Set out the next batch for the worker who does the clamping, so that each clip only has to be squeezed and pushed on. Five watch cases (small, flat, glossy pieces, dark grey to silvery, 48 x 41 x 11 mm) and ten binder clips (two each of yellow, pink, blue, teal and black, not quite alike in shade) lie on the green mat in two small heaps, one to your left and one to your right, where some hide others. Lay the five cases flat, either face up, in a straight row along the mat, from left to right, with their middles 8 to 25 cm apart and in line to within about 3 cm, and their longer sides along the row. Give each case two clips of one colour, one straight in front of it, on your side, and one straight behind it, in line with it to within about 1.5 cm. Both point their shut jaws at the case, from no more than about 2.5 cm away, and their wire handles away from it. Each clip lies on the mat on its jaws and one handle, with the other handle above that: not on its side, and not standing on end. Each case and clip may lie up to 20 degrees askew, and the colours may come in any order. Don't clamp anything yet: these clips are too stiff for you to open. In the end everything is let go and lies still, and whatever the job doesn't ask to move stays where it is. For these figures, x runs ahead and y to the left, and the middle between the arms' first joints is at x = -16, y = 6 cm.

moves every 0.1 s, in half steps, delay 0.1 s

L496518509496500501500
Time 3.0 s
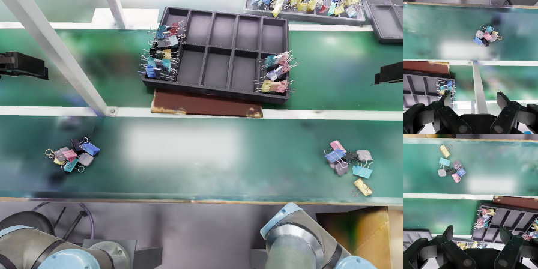C565 R602593324501587549400501500087 L416592326498588548400497500087

L482570533488500503500
L457646558477500506500
L427716563467500506500
L401760543462500503500
L386776508460500498500
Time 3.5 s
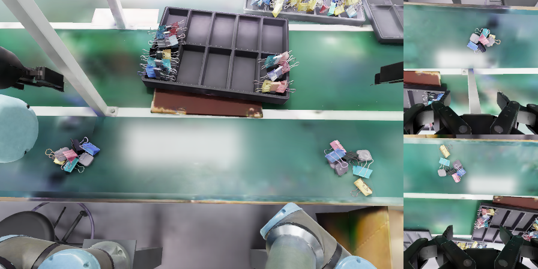C565 R602593324501587549400501500087 L408620336495594534400494501087

L390762472465500492500
L409714450471500491500
L443638454482500492500
L476562477491500496500
L495516495
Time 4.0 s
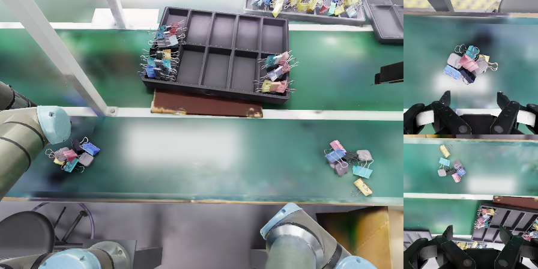C565 R602593324501587549400501500087 L388667330499599512400499502087

hold
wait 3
R514520505498500500500
R549572517490502500500
R594646528477504499500
R620716528467504500500
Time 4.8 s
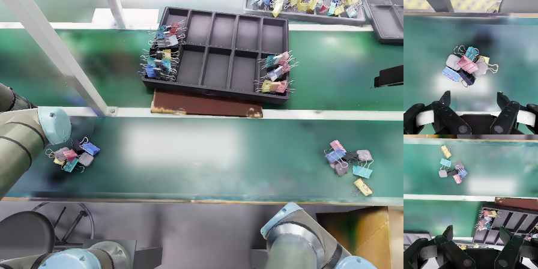C565 R607601326501589546400501500087 L388668329500599512400499502087

R620760509461504501500
R601774483459502502500
R570754460462502503500
R541706451467500502500
R519634460480500503500
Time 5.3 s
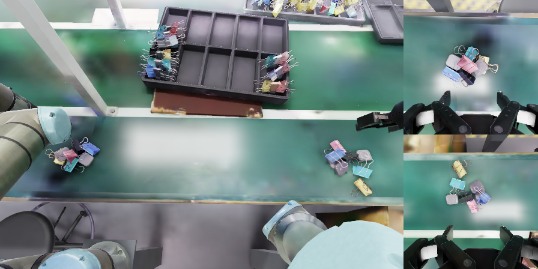C565 R629656324501598519400501502087 L388668330500599512400500502087

R507560480490498500500
R501516496
hold
hold
hold
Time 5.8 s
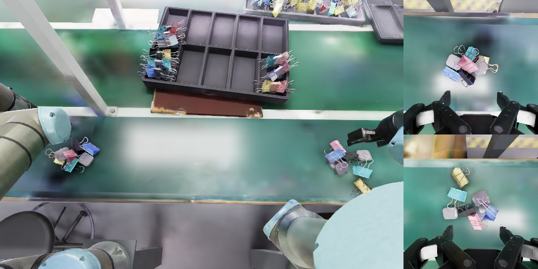C565 R630668321500599512400500501087 L388668330500599512400500502087

hold
L501502498500498498500
L504506493495488497500
L507514488489476497500
L512522483483462496500
L515526478477454498500
L516526473475446498500
L517526469471442501500
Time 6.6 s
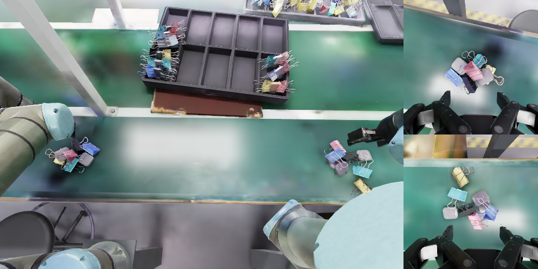C565 R630668321500599512400500501087 L390672325501600498404501473087

L517526467472442505500
L517522467473444507500
L514518472476448510500
L510514475480456509500
L509510479484466508500
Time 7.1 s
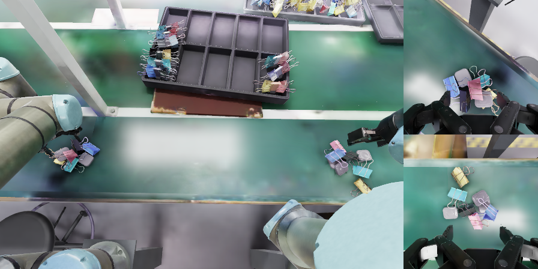C565 R630668321500599512400500501087 L393677319501598481422489439087

L505506486489480505500
L503502495495490503500
hold
hold
hold
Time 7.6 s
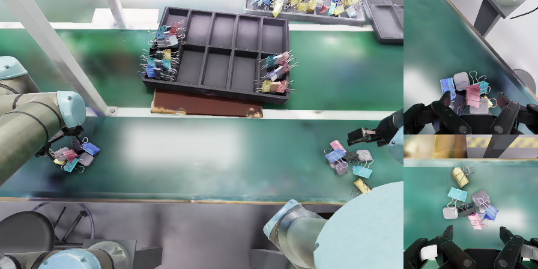C565 R630668321500599512400500501087 L394678317501597475431482430087

hold
R496506493505506505500
R485522481515518517500
R469538468527534533500
R459542469540546544500
R458532480546550544500
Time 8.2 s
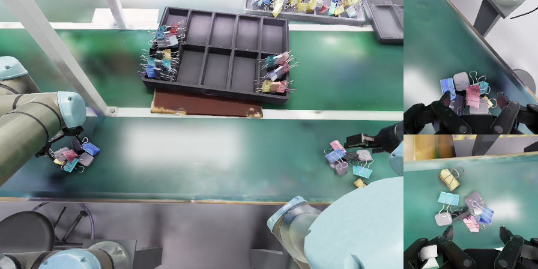C565 R627672317490597523402487514087 L394678317501597475431482430087

R468520494544546536500
R482510502531532523500
R494504501515516511500
hold
hold
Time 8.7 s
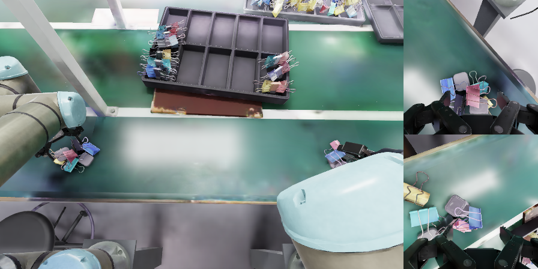C565 R622676316480584550414461532087 L394678317501597475431482430087

hold
hold
R497506503498500500460 L501506498503502505460
R496512507498500500460 L503512495509502510460
R496514509498500500461 L503516495511504512460
R498512507500500500476 L501512496511502510471
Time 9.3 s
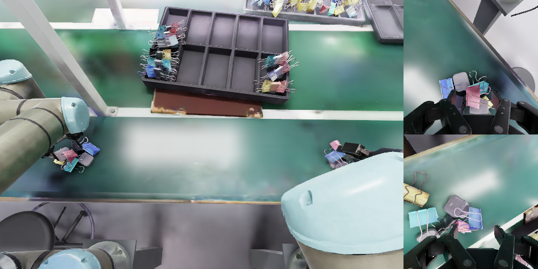C565 R622677317480585549414461532063 L394679316497597478431482430063

R498510507500500500491 L500512498506502507486
R496512507 L500510498505500505500
R496510507 L500510498
R495510505 L500510498
R497508505 L500508500500502502500
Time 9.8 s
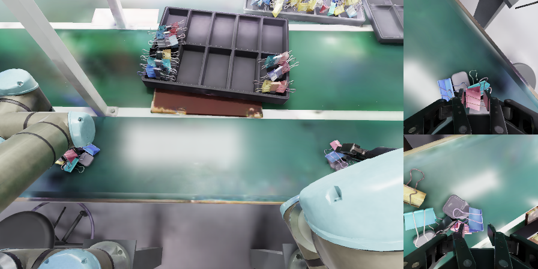C565 R621679318480585549414461532047 L394682316492598482431482430041

R497508505 L500510500
R499506502 L500508498
R497504503 L500506498
R499504502 L500506498
R497504505 L500508498
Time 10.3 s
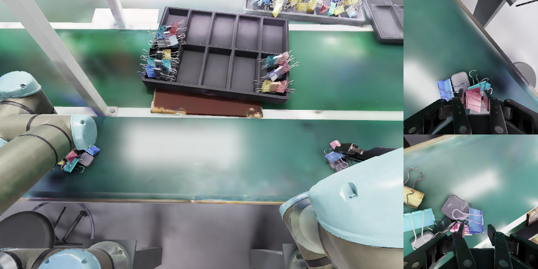C565 R621681319480585549414461532047 L394683315491598483430481431041

R499506502 L498508500
R497506503 L498506500
R499506502 L498506500
R497506505 L500506498
R497506503 L500508498
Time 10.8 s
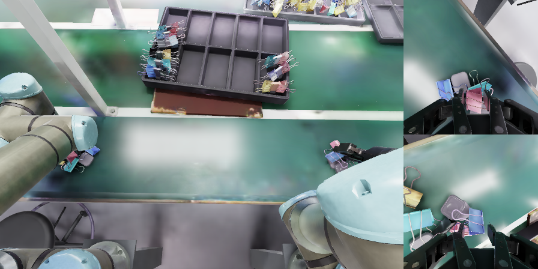C565 R621682319480585549414461532047 L394684316491598483430481431041

R497506503 L500508498
R499504502 L498506499
R499504504 L498506499
R499502502 L498504499
L500504500
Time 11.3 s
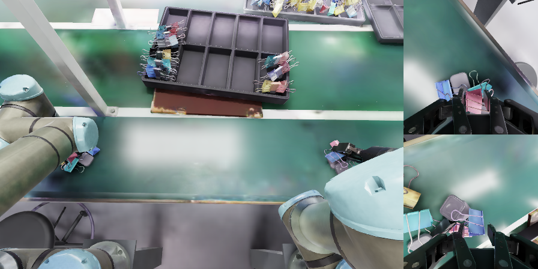C565 R620683320480585549414461532047 L394686315491598483430481431041

hold
hold
hold
R498500500500498500460 L498502500500500500460
R498500500500498500460 L498502500500500500460
R500500500500500500460 L500500500500500500461
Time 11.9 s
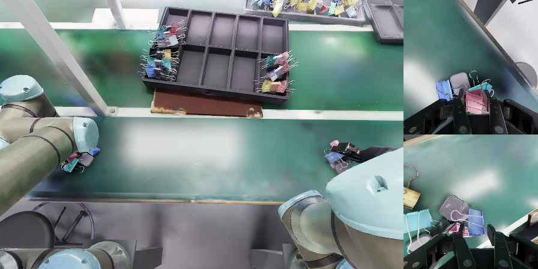C565 R620683320480585549414461532038 L394686315491598482430481431035

R502500501500500500469 L500500498500500500469
R502500501500500498469 L500500498500500500469
R500500500500500500469 L500500500500500500469
hold
hold
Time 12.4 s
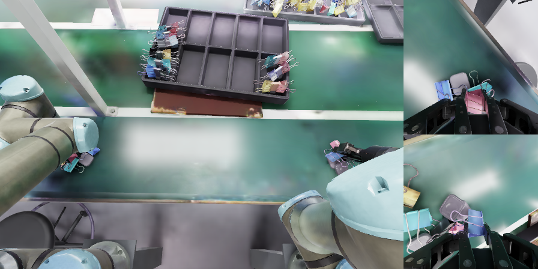C565 R620683320480585549413461532031 L394686315491598482430481431031

hold
hold
R500500500 L499488504
R500496500 L500478510
R500496500 L500470515
R500494500 L500470510
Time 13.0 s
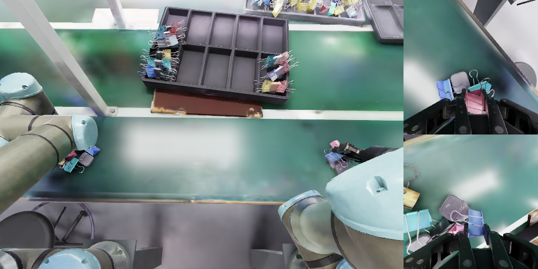C565 R620683320480585549414461532031 L394684316491598482430481431031

R502494501 L499468504
R502492501 L500470502
R502494501 L500478502
R500494500 L500482502
R502494500 L500480502
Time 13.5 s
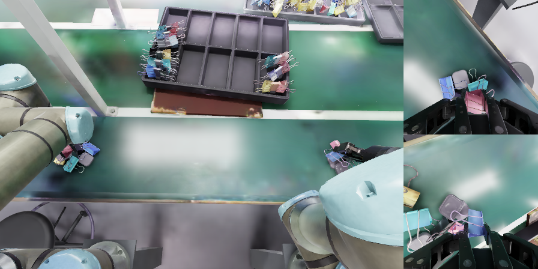C565 R620682320480585549414461532031 L394678317491598482430481431031

R502492500 L500478502
R502494501 L500484502
R502486501 L500482502
R502478501 L500476502
R502468501 L500468502
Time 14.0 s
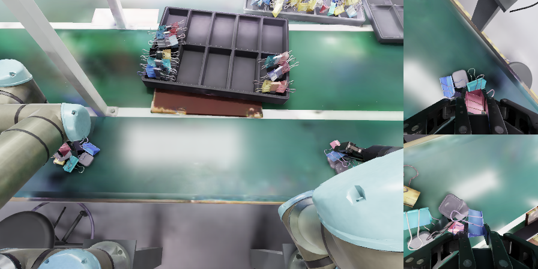C565 R620679320480585549414461532031 L394674317491598482430481431031

R502470500 L500470502
R502470500 L500470502
R500470500 L500470502
R502480501 L500480502
R502490501 L500490502
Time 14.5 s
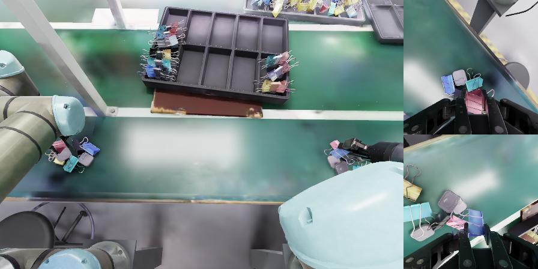C565 R620674320480585549414461532031 L394668317491598482430481431031

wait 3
R498500500498500500490
R488502501495504505490
R474508502493508514490
R462512503491514523490
R450514504487518530490
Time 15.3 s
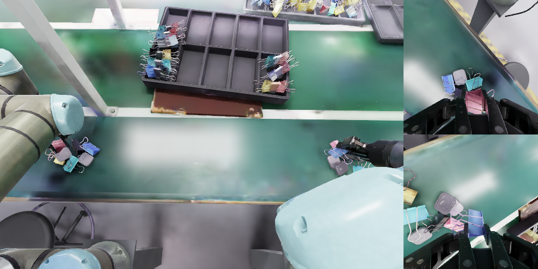C565 R616674320476585547418456537031 L394667317491598482430481431031

R439516503482522533490
R428518501477524539490
R421520499471528540490
R415518497467530543490
R409518492463530542490
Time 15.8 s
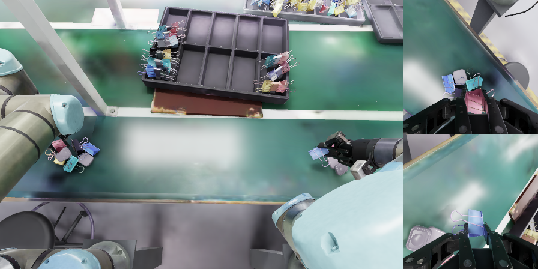C565 R602678320461584538440445558031 L394667317491598482430481431031

R408518486459530541490
R407516482454530540490
R410514477451530537490
R411512475450530533490
R417508473450528529490
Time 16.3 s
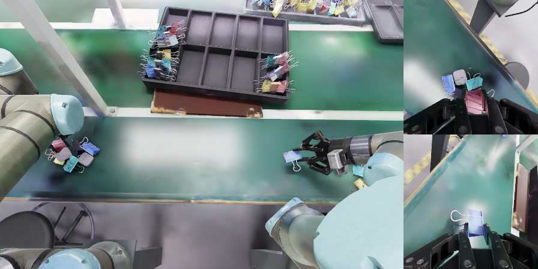C565 R581682317443579522473457586031 L394667317491598482430481431031

R423506472451526527490
R431504472454522522490
R437504472457520519490
R446502474460516514490
R457500478468514512490
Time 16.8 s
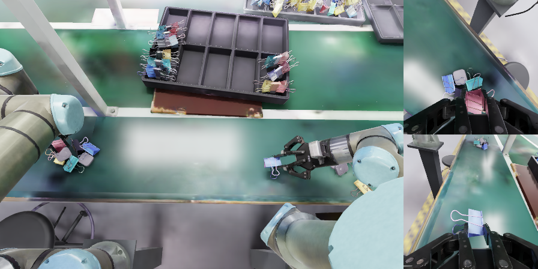C565 R565683310431573506496489599031 L394667317491598482430481431031

R469500485475510508490
R481500490484506504490
R491500496492502502490
hold
hold
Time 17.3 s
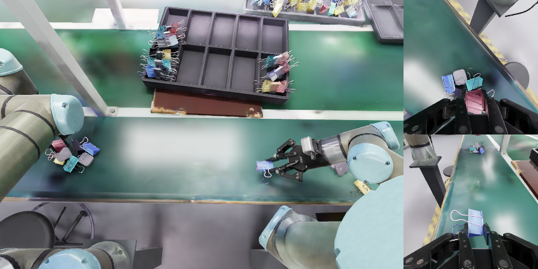C565 R560683307428570499502504600031 L394667317491598482430481431031

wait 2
L505500503502502500490
L516504517504512499490
L537508534505526497490
L561514553506542492490
L584518566508556490490
